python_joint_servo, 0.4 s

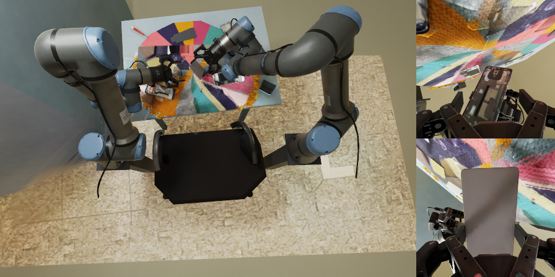R joints -45 -127 -106 -10 144 85, 398 44 110, -39 76 -53, -57 -64 -51, 79. L joints -89 -123 -147 37 29 -112, 398 116 98, 32 -87 -39, 93 19 33, 87. Camera -178 -7 1118, 22 0 -98, -3 -100 -1
right.servo_j([-0.785, -2.211, -1.853, -0.174, 2.509, 1.476])
right.gripper.move(0.079)
left.servo_j([-1.559, -2.147, -2.561, 0.652, 0.512, -1.949])
left.gripper.move(0.087)

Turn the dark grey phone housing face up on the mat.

right.servo_j([-0.782, -2.247, -1.866, -0.006, 2.526, 1.657])
right.gripper.move(0.069)
left.servo_j([-1.578, -2.205, -2.540, 0.754, 0.513, -2.045])
